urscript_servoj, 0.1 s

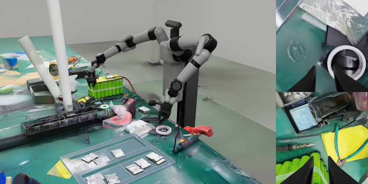R joints -58 47 -61 -78 -7 28 -68, 521 -297 130, 3 -2 -100, 99 -14 3, 22. L joints -38 109 -77 -130 53 18 -6, 228 347 96, 30 -16 -94, -49 -87 -1, 27. Camera 839 1715 828, -31 -89 -34, -95 32 0
servoj([-1.0168, 0.8263, -1.0628, -1.3601, -0.1136, 0.4851, -1.1882]) # right
rq_move(193) # right
servoj([-0.6551, 1.9086, -1.3389, -2.2714, 0.9309, 0.3134, -0.1007]) # left
rq_move(177) # left

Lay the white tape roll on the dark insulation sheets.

rq_move(189) # right
servoj([-0.6665, 1.9205, -1.3356, -2.2816, 0.9398, 0.3229, -0.1164]) # left
rq_move(175) # left
